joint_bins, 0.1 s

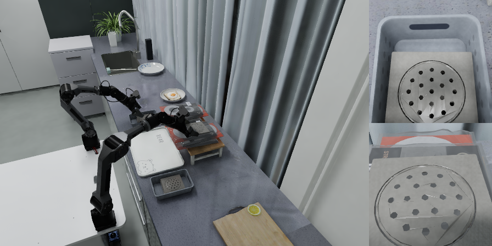R joints 27 110 -102 -33 38 45, 515 -119 188, 83 2 -56, 2 -100 0, 103. L joints 4 70 -47 -11 32 12, 331 294 93, 65 -5 -76, -7 -100 1, 103. Camera 84 -1063 977, 31 75 -59, 92 -38 0

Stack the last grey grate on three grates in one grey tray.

128 128 128 128 128 128 255 129 128 128 127 128 129 255
